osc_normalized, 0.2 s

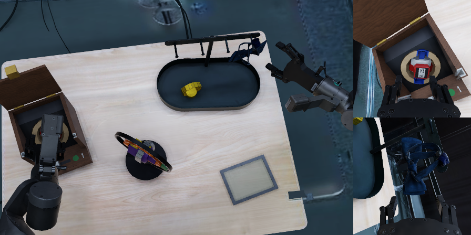R 570 -329 116, 76 64 -11, 33 -24 91, 70. L 412 288 134, 71 17 -69, -15 -91 -38, 50. Camera 120 -1 1121, 30 -4 -95, -13 -99 0

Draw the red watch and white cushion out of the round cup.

[0.000, 0.000, 0.000, 0.000, 0.000, 0.000, -0.97, -0.026, -0.014, -0.051, 0.027, 0.027, -0.023, -0.38]
